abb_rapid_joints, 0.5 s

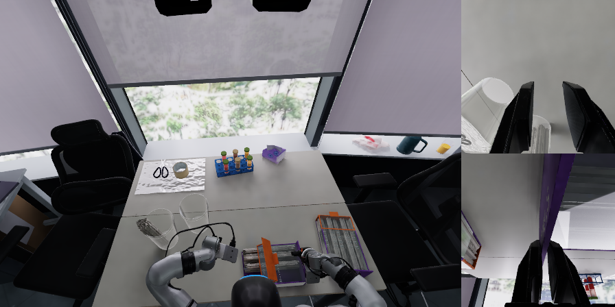R joints -47 -101 46 -25 -54 -38 33, 256 -233 82, 46 3 -89, -3 100 1, 5. L joints -114 70 -90 -36 -27 59 -63, 256 121 138, 20 0 -98, -94 29 -19, 24. Camera -48 46 1020, 69 -1 -72, -4 -100 -3
T_ROB_R: MoveAbsJ [-47.0,-100.7,46.4,-25.2,-53.8,-38.1,33.0], vmax, fine, tool0;
T_ROB_R: g_MoveTo 4.6;
T_ROB_L: MoveAbsJ [-113.5,70.3,-89.6,-35.8,-26.7,59.0,-63.0], vmax, fine, tool0;
T_ROB_L: g_MoveTo 23.8;

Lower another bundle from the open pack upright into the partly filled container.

T_ROB_R: MoveAbsJ [-47.4,-100.5,46.5,-24.6,-53.4,-38.9,34.5], vmax, fine, tool0;
T_ROB_R: g_MoveTo 0.0;
T_ROB_L: MoveAbsJ [-99.1,56.6,-73.8,-29.5,-44.5,71.1,-47.2], vmax, fine, tool0;
T_ROB_L: g_MoveTo 24.9;
